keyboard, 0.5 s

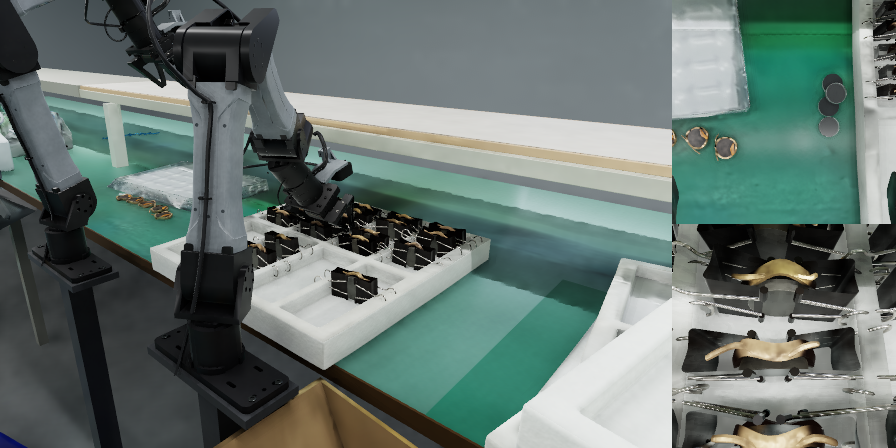R -9 337 936, 45 75 48, 74 -1 -67, 98. L -338 77 1059, 34 87 35, 75 -2 -67, 98. Camera 400, 0 35 94, 100 0 0

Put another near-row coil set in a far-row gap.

R> a20 r62 s20 i2
